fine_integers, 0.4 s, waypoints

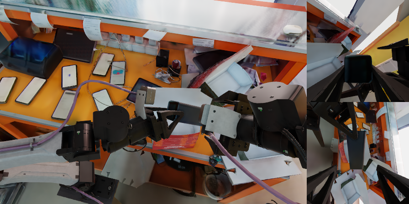R 167 -58 383, 47 57 -68, 84 -4 55, 90. L 179 46 355, 68 -72 -15, -47 -58 66, 55. Camera -97 37 812, 54 12 -83, 22 -97 0
16689,-5774,38251,-18693,-21711,-12556,8960,17893,4639,35453,18713,-745,11480,5482

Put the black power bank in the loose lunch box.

19249,-2505,34012,-18701,-21650,-12578,8960,17890,4631,35093,18810,-818,11486,1446
